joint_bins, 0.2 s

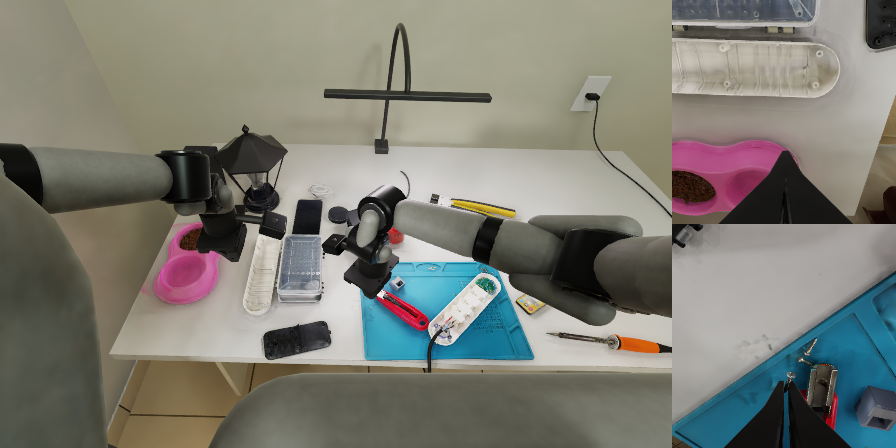R joints -37 12 -61 -80 50 78 10, 436 -14 37, 0 1 -100, 79 -61 0, 3. L joints -64 58 -81 -101 4 33 -53, 451 249 134, 0 0 -100, -100 -1 0, 0. Torso joints 680. Base. Camera 61 60 639, 69 -1 -73, 0 -100 1

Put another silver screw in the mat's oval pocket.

126 130 128 127 131 129 129 0 128 128 128 128 128 128 128 0 128 128 128 128
